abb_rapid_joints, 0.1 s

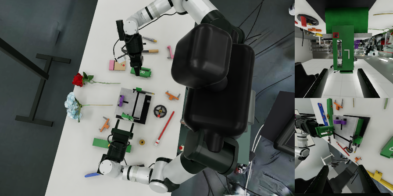R joints -67 -65 64 -84 -128 66 -85, 323 -130 247, -29 67 -68, 8 -69 -72, 70. L joints -34 35 -2 -55 109 92 21, 331 165 202, -2 -97 -26, 100 -3 2, 69. Camera 198 234 1250, 5 -22 -97, -98 -22 0
T_ROB_R: MoveAbsJ [-66.8,-65.1,63.8,-84.0,-128.0,65.8,-85.3], vmax, fine, tool0;
T_ROB_R: g_MoveTo 69.7;
T_ROB_L: MoveAbsJ [-34.4,35.0,-2.5,-54.6,109.4,92.1,21.4], vmax, fine, tool0;
T_ROB_L: g_MoveTo 69.2;

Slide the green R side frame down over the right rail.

T_ROB_R: MoveAbsJ [-63.1,-70.9,69.4,-94.5,-114.3,49.2,-76.7], vmax, fine, tool0;
T_ROB_R: g_MoveTo 78.8;
T_ROB_L: MoveAbsJ [-31.0,37.5,0.1,-58.7,110.5,93.7,27.1], vmax, fine, tool0;
T_ROB_L: g_MoveTo 69.4;
